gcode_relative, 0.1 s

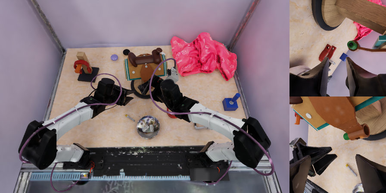R 301 -17 197, 79 49 -38, 6 -67 -74, 87. L 306 68 138, 63 -46 -63, 58 -27 77, 30. Camera -161 -26 951, 49 2 -87, 0 -100 -3

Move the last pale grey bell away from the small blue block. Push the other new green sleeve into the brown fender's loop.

T1 G91 G1 X1.3 Y4.1 Z-5.7 A-6.7 B-1.7 C0.5 S87.5
T2 G91 G1 X-6.9 Y3.1 Z-7.4 A2.9 B7.0 C-1.1 S30.5
